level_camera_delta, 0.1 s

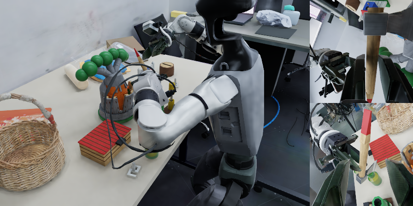R -16 356 833, -49 26 -83, -66 51 55, 43. L -16 407 774, -2 34 94, -88 44 -17, 14. Camera 609, 0 55 84, 100 -1 0

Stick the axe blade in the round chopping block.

R497502494500500500501 L500500500500500500486
